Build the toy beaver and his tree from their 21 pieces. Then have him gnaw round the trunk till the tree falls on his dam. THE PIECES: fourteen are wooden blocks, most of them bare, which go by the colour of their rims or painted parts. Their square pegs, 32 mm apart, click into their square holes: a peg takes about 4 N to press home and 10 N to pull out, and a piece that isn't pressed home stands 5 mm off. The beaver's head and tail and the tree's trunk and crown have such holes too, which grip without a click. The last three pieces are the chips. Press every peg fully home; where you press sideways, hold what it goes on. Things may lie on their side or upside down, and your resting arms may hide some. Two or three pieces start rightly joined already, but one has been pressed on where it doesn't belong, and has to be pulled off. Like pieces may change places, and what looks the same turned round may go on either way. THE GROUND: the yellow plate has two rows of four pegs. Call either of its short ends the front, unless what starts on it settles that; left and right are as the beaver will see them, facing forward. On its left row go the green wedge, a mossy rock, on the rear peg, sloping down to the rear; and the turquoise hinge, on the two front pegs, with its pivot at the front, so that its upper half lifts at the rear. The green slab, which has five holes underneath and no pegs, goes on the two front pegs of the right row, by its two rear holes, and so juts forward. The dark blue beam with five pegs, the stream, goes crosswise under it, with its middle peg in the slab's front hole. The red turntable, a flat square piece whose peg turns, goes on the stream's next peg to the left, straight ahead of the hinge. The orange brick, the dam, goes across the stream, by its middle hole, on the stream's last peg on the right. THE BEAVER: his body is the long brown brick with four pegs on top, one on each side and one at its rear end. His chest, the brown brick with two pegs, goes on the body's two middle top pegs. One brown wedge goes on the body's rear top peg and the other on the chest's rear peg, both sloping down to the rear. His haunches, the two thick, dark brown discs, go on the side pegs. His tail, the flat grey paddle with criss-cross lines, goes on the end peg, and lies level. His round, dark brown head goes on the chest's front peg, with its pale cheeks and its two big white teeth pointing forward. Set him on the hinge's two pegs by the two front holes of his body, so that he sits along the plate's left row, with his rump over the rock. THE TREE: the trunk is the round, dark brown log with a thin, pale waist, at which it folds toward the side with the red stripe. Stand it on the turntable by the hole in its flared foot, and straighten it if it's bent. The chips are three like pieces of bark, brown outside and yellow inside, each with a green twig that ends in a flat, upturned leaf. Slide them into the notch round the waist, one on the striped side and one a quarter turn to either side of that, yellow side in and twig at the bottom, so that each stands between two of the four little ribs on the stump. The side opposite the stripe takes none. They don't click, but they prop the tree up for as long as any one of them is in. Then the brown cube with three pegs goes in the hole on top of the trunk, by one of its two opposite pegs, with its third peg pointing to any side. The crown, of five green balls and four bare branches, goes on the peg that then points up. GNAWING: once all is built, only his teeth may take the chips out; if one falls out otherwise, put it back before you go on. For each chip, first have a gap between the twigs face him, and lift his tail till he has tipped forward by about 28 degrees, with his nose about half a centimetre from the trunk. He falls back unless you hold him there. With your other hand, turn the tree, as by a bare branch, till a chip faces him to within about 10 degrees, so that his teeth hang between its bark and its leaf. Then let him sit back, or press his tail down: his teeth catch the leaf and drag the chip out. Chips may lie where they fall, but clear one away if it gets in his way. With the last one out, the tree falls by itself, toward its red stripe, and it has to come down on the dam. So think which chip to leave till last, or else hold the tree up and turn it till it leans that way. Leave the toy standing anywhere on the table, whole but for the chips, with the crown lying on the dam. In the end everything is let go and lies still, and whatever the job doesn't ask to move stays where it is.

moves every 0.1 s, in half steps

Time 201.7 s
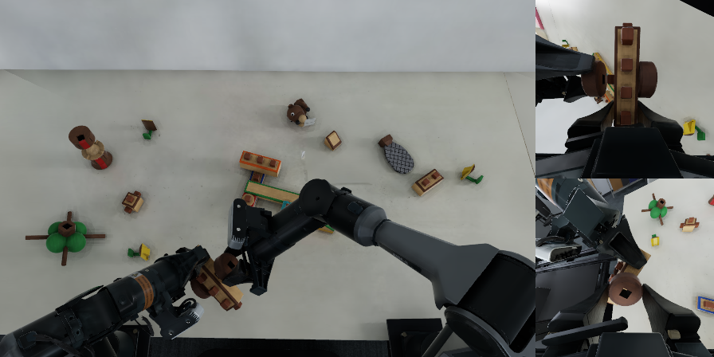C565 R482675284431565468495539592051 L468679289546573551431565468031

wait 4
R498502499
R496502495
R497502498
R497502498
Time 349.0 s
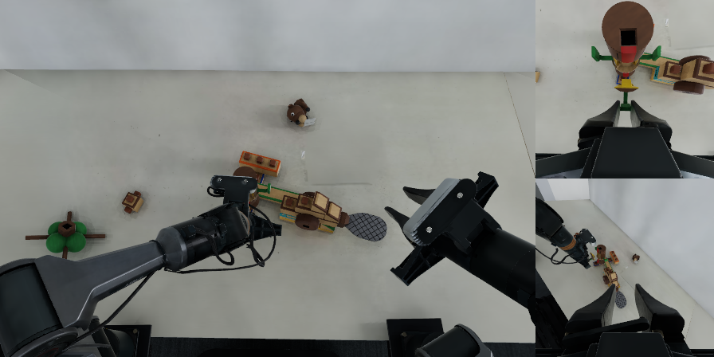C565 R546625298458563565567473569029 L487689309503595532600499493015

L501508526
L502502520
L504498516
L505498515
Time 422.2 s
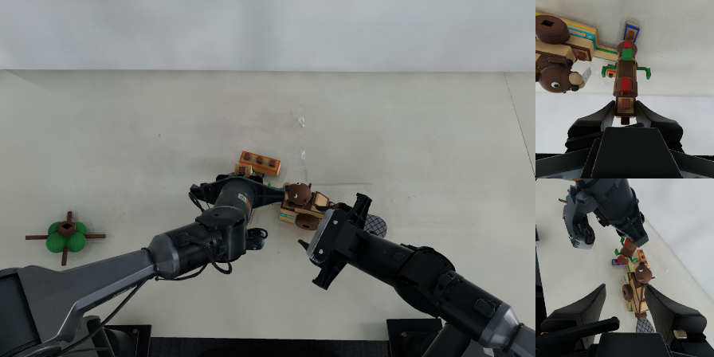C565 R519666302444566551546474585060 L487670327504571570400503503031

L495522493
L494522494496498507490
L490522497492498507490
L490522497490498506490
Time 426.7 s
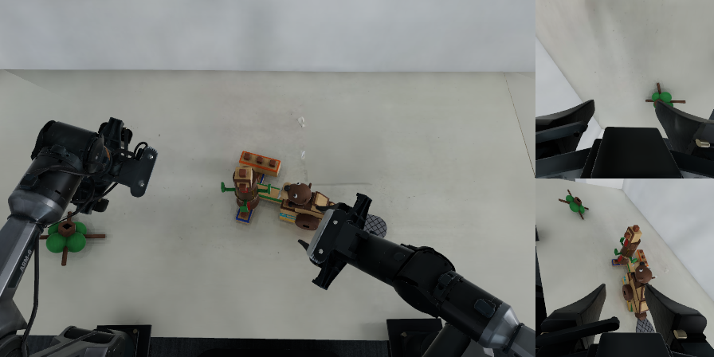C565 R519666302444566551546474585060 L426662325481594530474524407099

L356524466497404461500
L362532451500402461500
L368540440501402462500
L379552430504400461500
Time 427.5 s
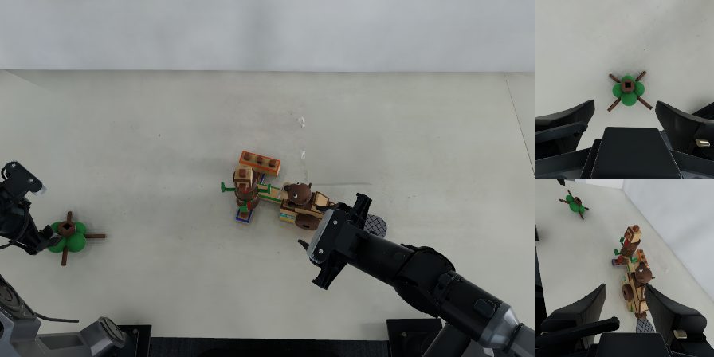C565 R519666302444566551546474585060 L387685304507599514583503444099

L499598490502476485500
L506570506503494495500
L502550508
L497524510504502505500
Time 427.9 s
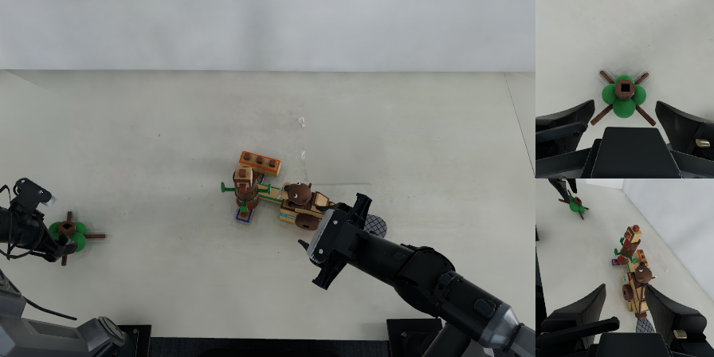C565 R519666302444566551546474585060 L388698303512598514587496451099

L496506507504504505500
L497498505504504505500
L496496502504504505500
L496496502504504505500
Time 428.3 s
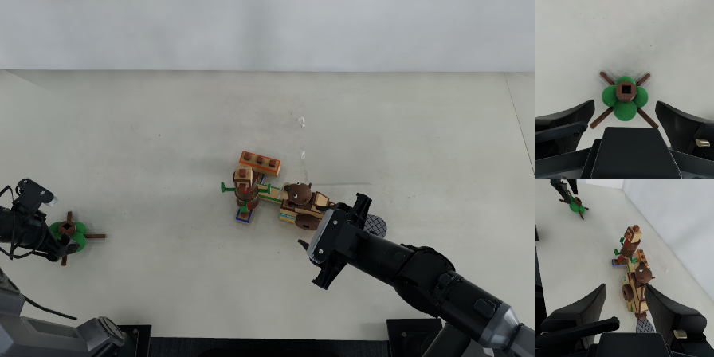C565 R519666302444566551546474585060 L388699304512598515587497451099

L496494502502504504500
L496494502
L498494503
L498494503
L497494501
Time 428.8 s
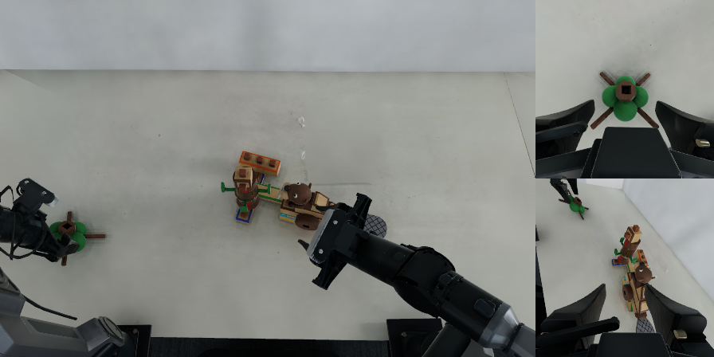C565 R519666302444566551546474585060 L388699304511598515586498450099

L497496501
hold
hold
hold
L502512501
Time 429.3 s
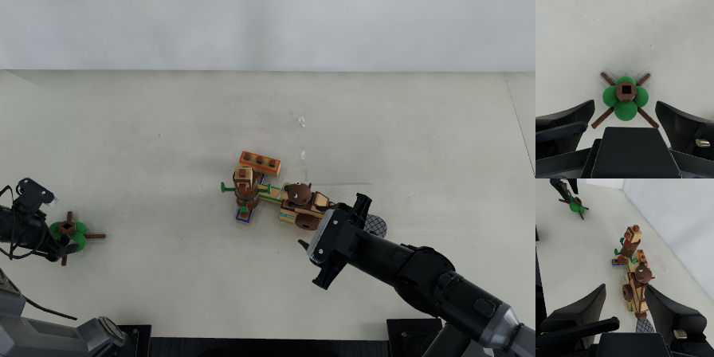C565 R519666302444566551546474585060 L388699304511598516586499450099

L505524503
L507534504
L510544503
L510546503
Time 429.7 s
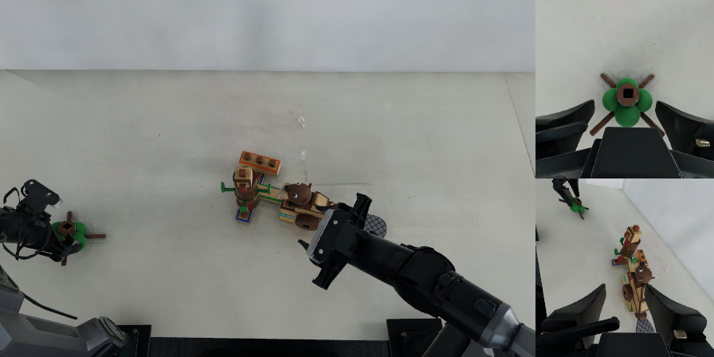C565 R519666302444566551546474585060 L388703305509598516586501449099

L510544503
L508536502
L508528502
L507520500
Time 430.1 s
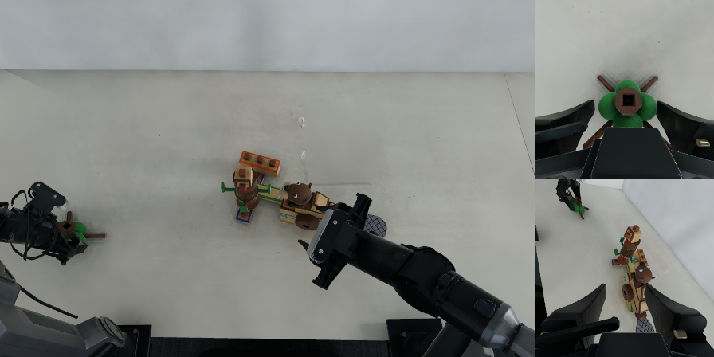C565 R519666302444566551546474585060 L388707306509598517586501449099

L506514497
L507512495
L507510495
L507510495
L507510495
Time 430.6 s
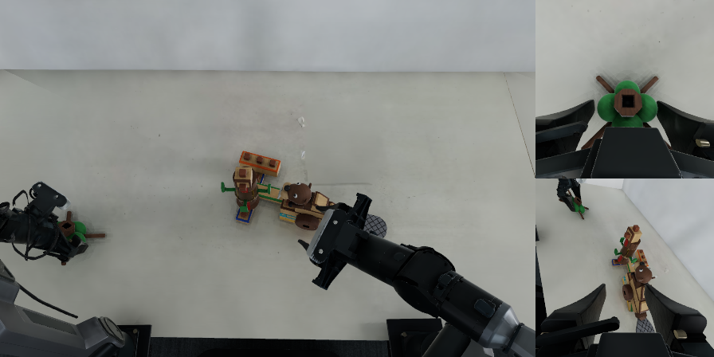C565 R519666302444566551546474585060 L389708306509598516586500449099

L506508497
L504506498
hold
hold
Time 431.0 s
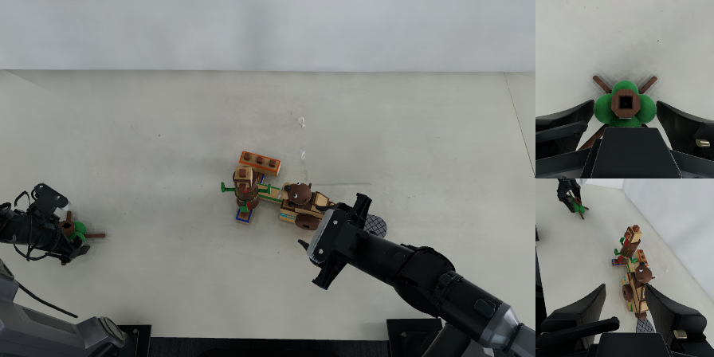C565 R519666302444566551546474585060 L389709306510598516586499449099

hold
L500500500502498501460
L500500500502500501460
L500500500500500500460
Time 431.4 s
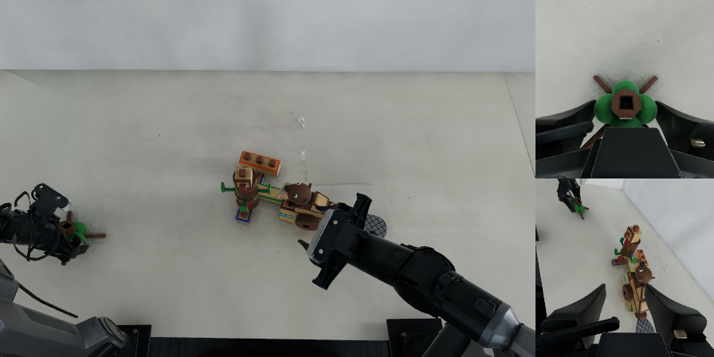C565 R519666302444566551546474585060 L389709306510598516586499449091

L500500500500500500460
L500500500500498500460
hold
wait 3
R506510501489504498540 L500482500
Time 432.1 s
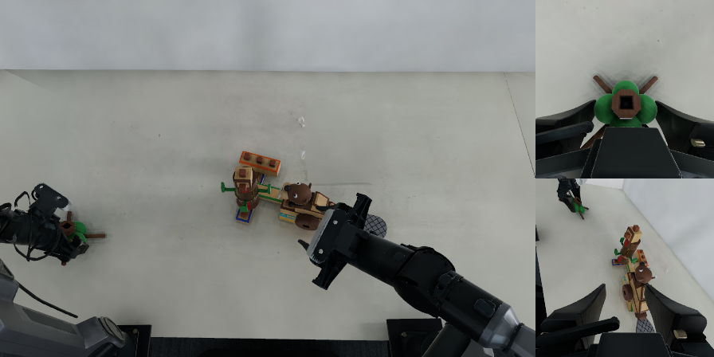C565 R519666302444566550546474585067 L389709306510598516586499449091

R511520504481510496540 L500464500
R514534499462514494525 L502426501
R513544494446518494506 L500394500501500503490
R495540476425516503500 L526370519507492500490
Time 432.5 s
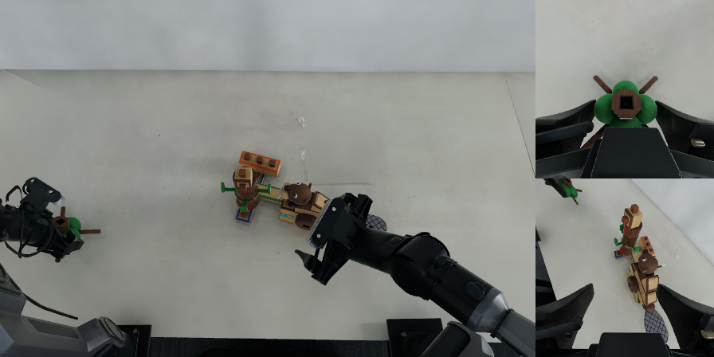C565 R521671302449575543552487584099 L390701306510598517587500451091

R476534461411512511500 L553362535513482494490
R444500456408502532500 L598384550517474478490
R420470459409496549500 L628406558520470465490
R405438473425490563500 L653428556518470453490
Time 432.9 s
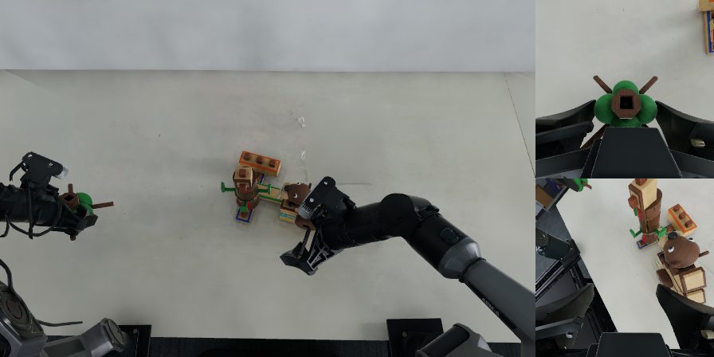C565 R513673297437578501554542573099 L406682314518594528593494463091

R399416488437488570500 L664438548513470445490
R407438486458486557500 L670450529504470440490
R412464480474488541500 L676454516498470435490
R434490478487490523500 L677456498489470431490
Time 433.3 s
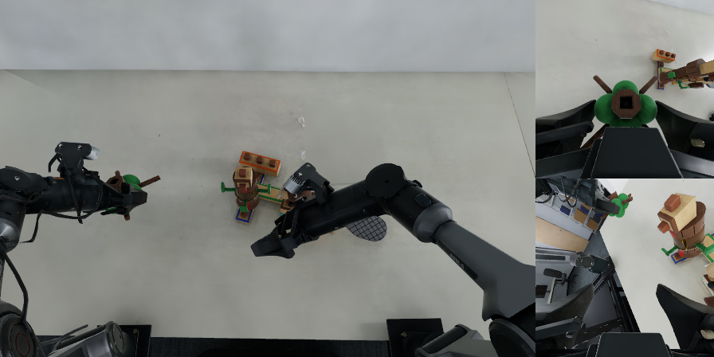C565 R500666296420557484537569562099 L430676320538586535592469476091

R451502481496492511500 L675456488482470427490
R473500491499496506500 L671456472471468426490
R486496496 L669458459462468425490
R492494498 L660462442449468424490
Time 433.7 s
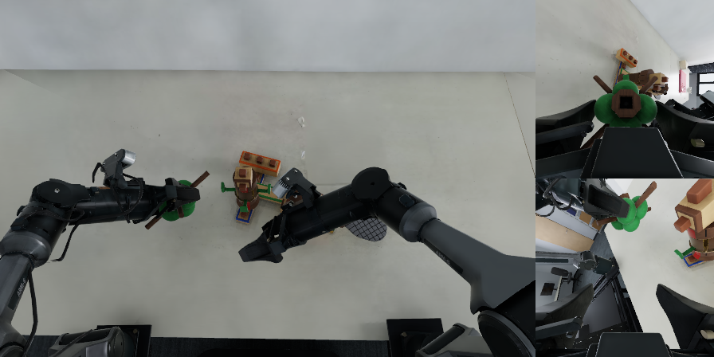C565 R494667294418554480533573560099 L462670314567568531570429504091

R494494499 L653466431437468425490
R495494497 L629476424431468432490
R497494498 L607486423427470442490
R497494498 L576498433434476458490
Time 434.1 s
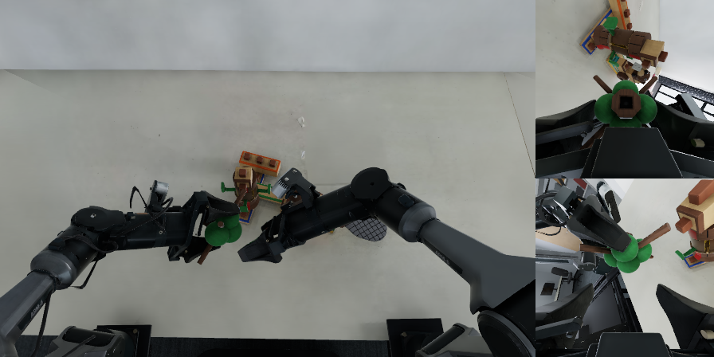C565 R494667294418553480532573561099 L483669301583551521538420546091

R497494498 L556504440441480466490
R498496499 L534508457458486481490
L520510470470492488490
L511504485485496494490
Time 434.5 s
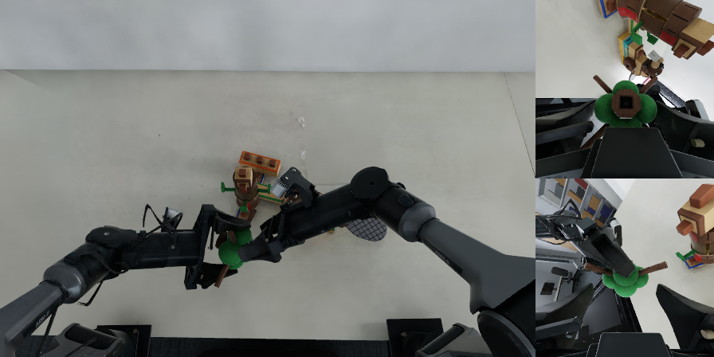C565 R493667294418553480532572561099 L488672293587547516525430567091

L506498494493500496490
L505494499
L504492500
L504492500
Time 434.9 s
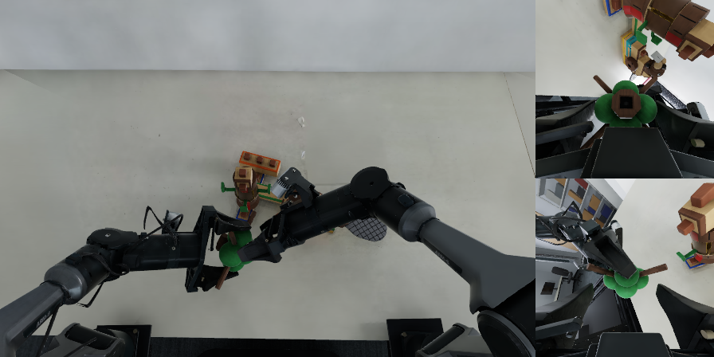C565 R493667294418553480532573561099 L488673293587547516524432569091

L504492500
L504492500
L504492500
L504492500
L504492500
L502494501
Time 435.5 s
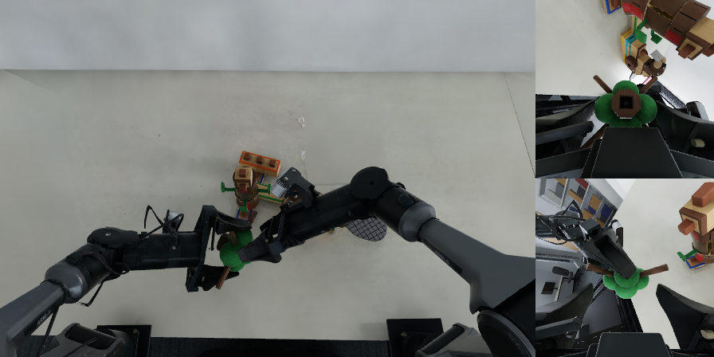C565 R493666294418553480531573561099 L489672293587547515524432569091

hold
hold
hold
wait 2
R489506498
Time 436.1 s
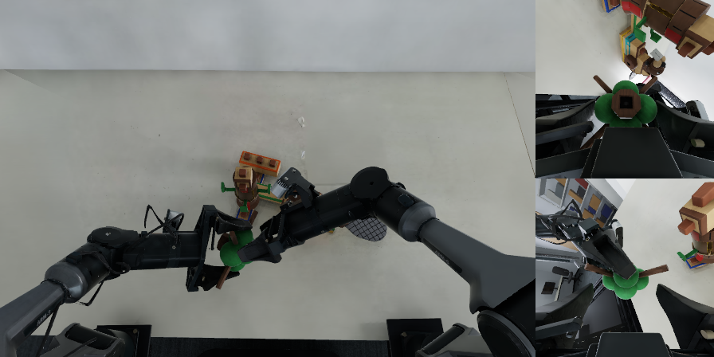C565 R493667294418553479531573561099 L489672293587546515524432569091

R481514496499498502500
R471520495
R467522497
R468520500
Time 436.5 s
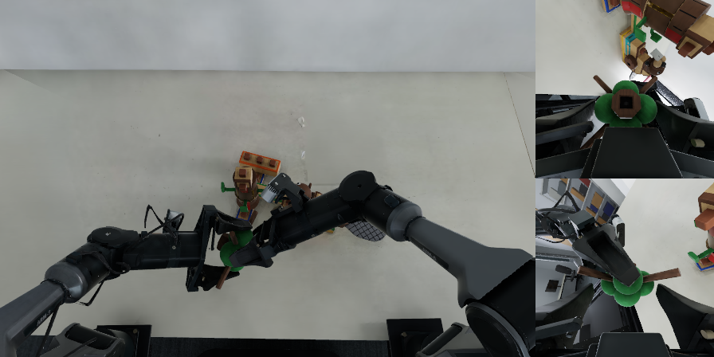C565 R490669292417551477529574560099 L489672293587546515525432569091

R471520502
R477516503
R482514503
R488508505
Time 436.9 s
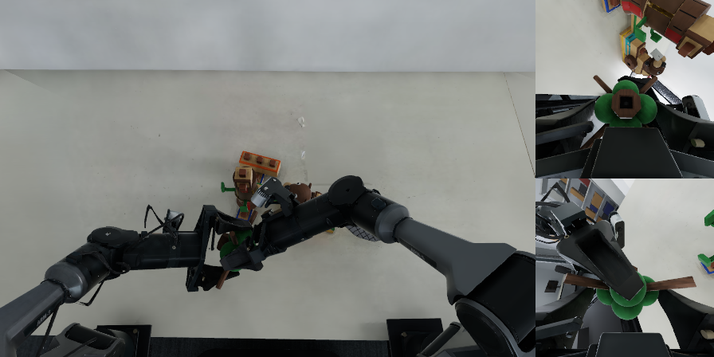C565 R485672291417551477529574560099 L489672293587546515525432569091

R494504506
R498502508
R498502508
R499504506
R499504506
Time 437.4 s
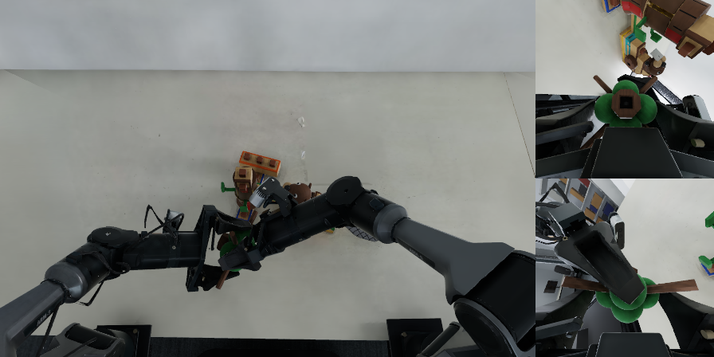C565 R485672291417552478530574561099 L489672293587546515525432569091

R500504504
hold
hold
R500500500500500500460
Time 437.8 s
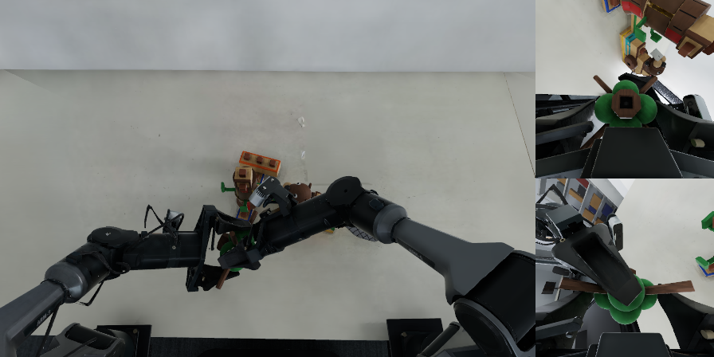C565 R485672292417552479530573561099 L489672293587546515525432569091

R500500500500500500460
R500500500500500500460
R501500498500500500460
R501500498500500500460
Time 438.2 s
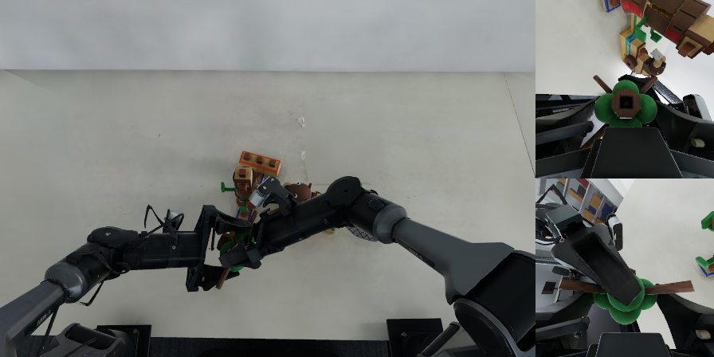C565 R485672292417552479530573561091 L489672293587546515525432569091

hold
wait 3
L500500500500500500514
L500500500500500500509
L500500500500500500507
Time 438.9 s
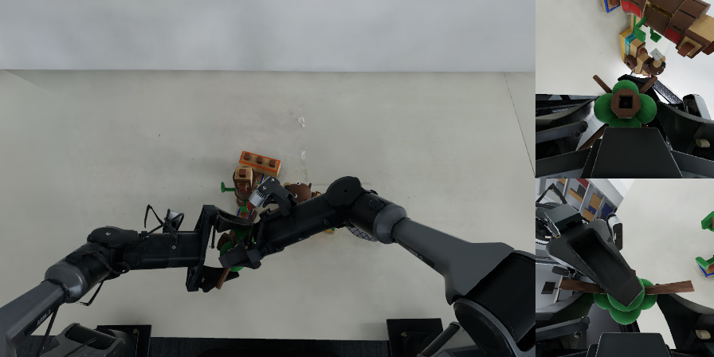C565 R485672292417552479530573561091 L489672293587546515524432569099

hold
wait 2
L488494500
L478488501501498498500
L458480497502498501500
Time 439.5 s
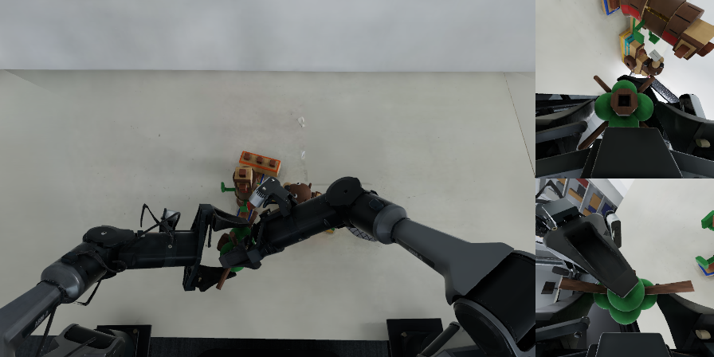C565 R485672292417552479531573561091 L487671293587546516524431569099

L443476490501498503500
L406506492508494530500
L377536494517492558500
R505486515503504502490 L369556491532500581500
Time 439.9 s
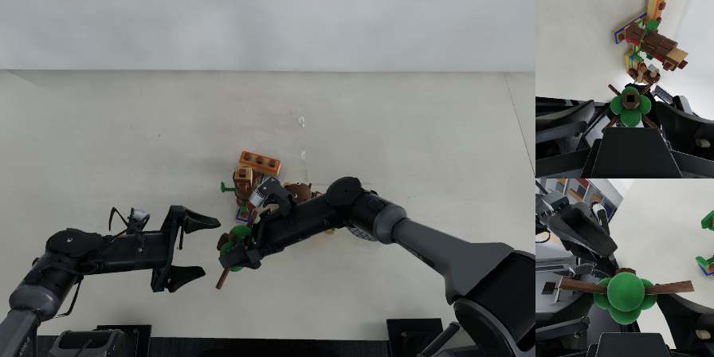C565 R485672292417552479531573561091 L471671292577559522534432565099

R511472529507508504490 L374562490540512590500
R519442550513514510490 L387546504551522592500
R528416572520520514490 L397530519558530588500
R540384587525526517490 L414502533566536582500
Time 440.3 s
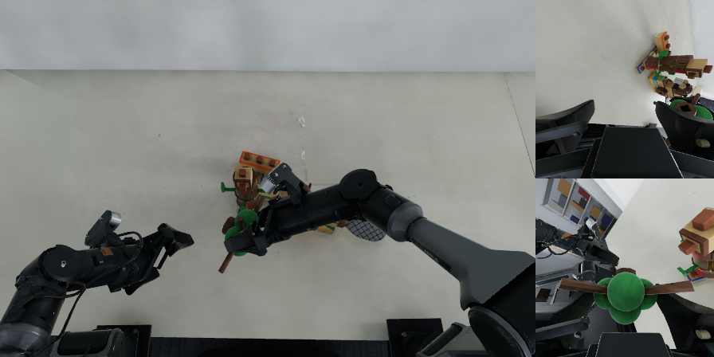C565 R487666298414550487532571562091 L456679290550582530568442545099

R550364593528530519490 L428482544571544578500
R562352589528534519490 L449460552575550571500
R570350582527534518490 L465444556578554565500
R576346569525534517490 L487430555576554556500
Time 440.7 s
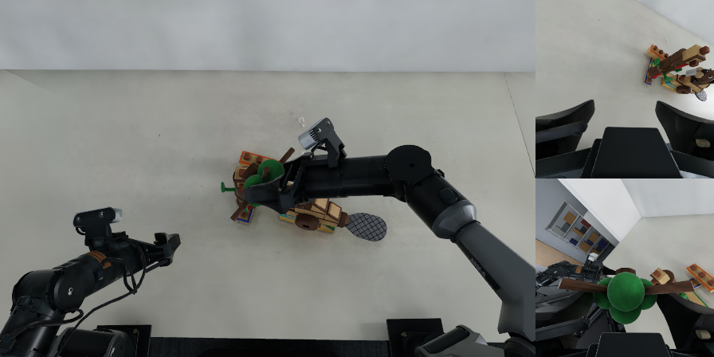C565 R496644313409541511537565566091 L447676296528582550594466504099

R582344559523534516490 L502422552575552550500
R585342544522536515490 L515424543565546540500
R589342533520538514490 L519428534558540531500
R591342518517540514490 L518442524545530521500
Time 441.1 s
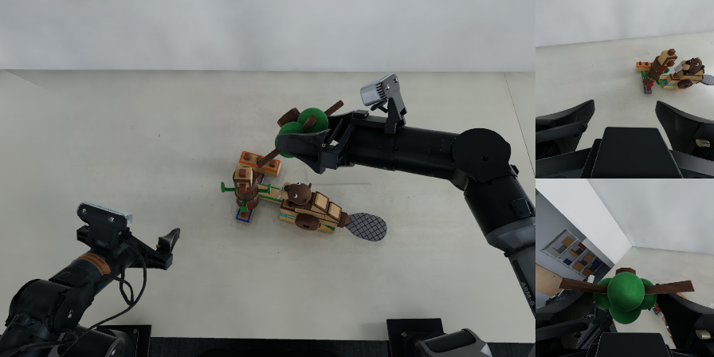C565 R512616322412529537547560565091 L448665302527567570595495468099

R593342507513540517490 L517452519536522514500
R592342493510542519490 L513466514524512507500
R592342481507542520490 L507476511517506503500
R588342468501544526490 L504482509512504500500
